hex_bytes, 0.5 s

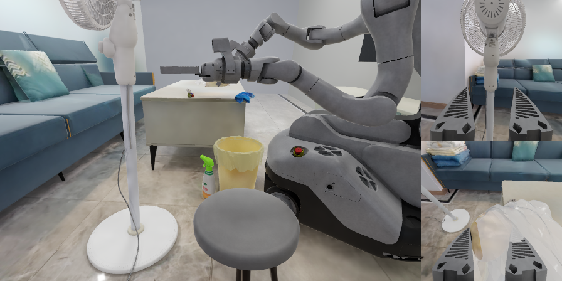R 41 108 1184, -67 75 0, 1 0 100, 109. L -143 27 728, -100 0 -8, -8 0 100, 118. Camera 687, 0 35 94, 100 0 0

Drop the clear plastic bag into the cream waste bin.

4552A45F56FC67796544C800800800800800800000
